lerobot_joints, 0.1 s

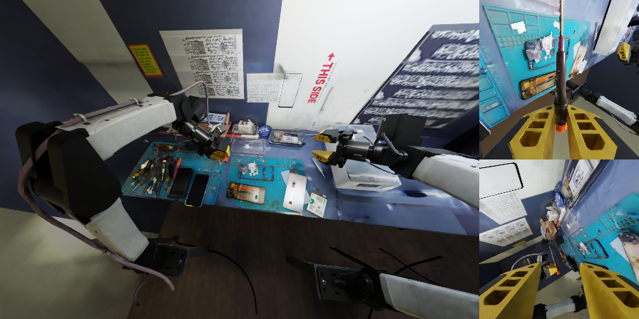R joints -5 90 56 -13 -52 67, 388 -213 171, 49 75 -44, -48 -19 -85, 47. L joints -13 114 95 -72 49 -12, 337 105 153, -18 -72 -67, 8 -69 72, 11. Camera 76 5 554, 52 10 -85, 10 -99 -5
{"right_j1.pos": -5.4, "right_j2.pos": 89.7, "right_j3.pos": 55.9, "right_j4.pos": -13.1, "right_j5.pos": -51.7, "right_j6.pos": 67.4, "right_grip.pos": 51, "left_j1.pos": -13.1, "left_j2.pos": 113.9, "left_j3.pos": 94.7, "left_j4.pos": -72.3, "left_j5.pos": 48.8, "left_j6.pos": -12.2, "left_grip.pos": 12}

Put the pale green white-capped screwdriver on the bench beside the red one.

{"right_j1.pos": -0.1, "right_j2.pos": 88.3, "right_j3.pos": 49.8, "right_j4.pos": 2.2, "right_j5.pos": -58.3, "right_j6.pos": 77.0, "right_grip.pos": 52, "left_j1.pos": -18.0, "left_j2.pos": 117.0, "left_j3.pos": 101.1, "left_j4.pos": -69.5, "left_j5.pos": 55.8, "left_j6.pos": -20.3, "left_grip.pos": 0}
